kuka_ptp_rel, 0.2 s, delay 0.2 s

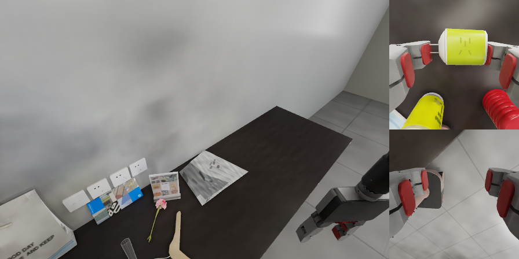R joints -63 67 -124 125 42 -127 -128, 344 -420 268, 3 0 -100, 2 -100 0, 106. L joints -80 -100 66 -113 -8 107 113, 169 449 51, -1 -24 -97, -100 4 0, 81. Torso joints 240. Base. Camera 73 0 936, 79 0 -62, 0 -100 0

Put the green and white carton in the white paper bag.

L: PTP_REL {A1 -2.89, A2 0.44, A3 -0.14, A4 -6.06, A5 0.05, A6 8.91, A7 -1.24}
L: GRIP(79.6)
